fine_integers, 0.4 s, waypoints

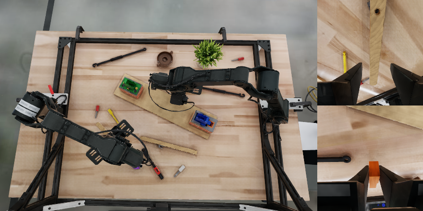R 141 -73 41, 39 -7 -92, 18 98 0, 14. L -113 213 68, 22 28 -93, -71 71 5, 41. Camera -170 12 913, 23 1 -97, 2 -100 0
14143,-7265,4106,2535,27224,-516,1395,-11263,21346,6777,-10670,26042,2598,4128

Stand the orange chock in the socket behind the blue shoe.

9050,-13348,9244,4277,31808,-226,0,-11263,21346,6777,-10674,26030,2603,4174
